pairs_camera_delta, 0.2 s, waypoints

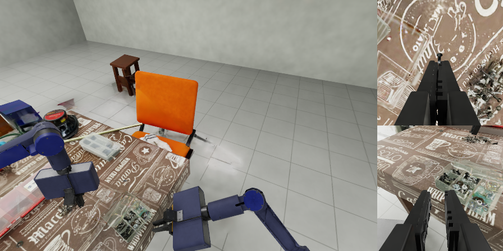R -91 292 520, -90 37 24, -6 -65 76, 11. L -366 262 609, 3 87 49, -97 14 -18, 0. Base. Camera 657, 1 -76 -65

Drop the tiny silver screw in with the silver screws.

R: position x=-26 y=+8 z=-3 rotation rx=-0.2 ry=-0.7 rz=-0.2 grip=-1 | L: position x=+9 y=+11 z=-16 rotation rx=-2.7 ry=-9.2 rz=-9.4 grip=-1
